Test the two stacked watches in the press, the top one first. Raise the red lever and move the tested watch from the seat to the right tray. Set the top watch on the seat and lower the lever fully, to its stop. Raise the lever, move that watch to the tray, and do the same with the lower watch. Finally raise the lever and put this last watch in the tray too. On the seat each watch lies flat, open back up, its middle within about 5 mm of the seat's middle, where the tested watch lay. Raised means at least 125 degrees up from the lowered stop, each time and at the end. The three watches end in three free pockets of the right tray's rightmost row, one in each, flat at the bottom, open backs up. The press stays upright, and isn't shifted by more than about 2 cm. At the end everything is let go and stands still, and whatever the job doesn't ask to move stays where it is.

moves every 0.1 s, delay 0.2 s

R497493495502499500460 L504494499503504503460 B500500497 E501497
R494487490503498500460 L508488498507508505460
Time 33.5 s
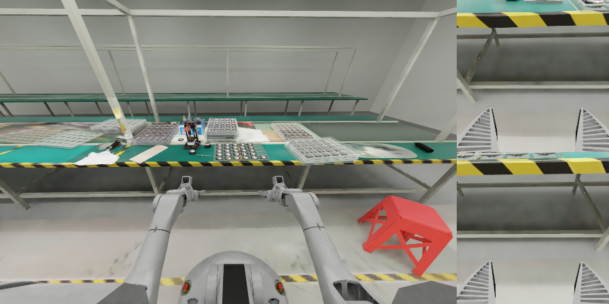C530 R563666409499567574600499502119e553604262 L445665408497565576600501503119e437604260 E500530

R486475480506495501475 L513479494513514511460
R482467471508493501500 L517472491518519515460
R479461463509492501500 L521468488521523518469
R476456460511491501500 L522465487522525520493
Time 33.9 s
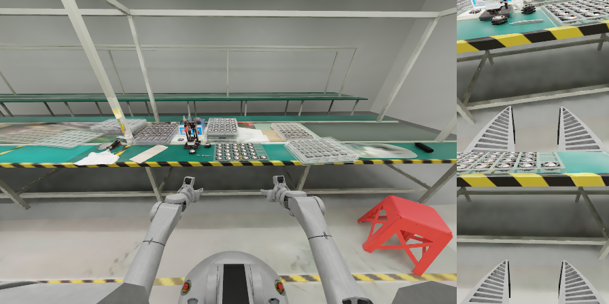C530 R559655403494560579600500507074e555605252 L452655407504550586598515486042e430603253 E500530

R474455459511491501500 L525464486522526520500
R474455458511491501500 L525464486523526520500
R476459462510491501500 L526465486523526520500
R479465466509492500500 L526465487523526520500
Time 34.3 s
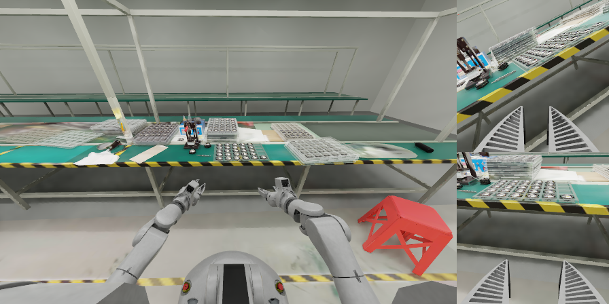C530 R550638390485548586598499518074e559605234 L461640404524526593583545466033e416598245 E500530

R486475476506495500500 L526463488523526520500
R491484483504497500500 L525460490523526520500
R495492491 L524459491524526520500
R498498496 L524458492524526519500
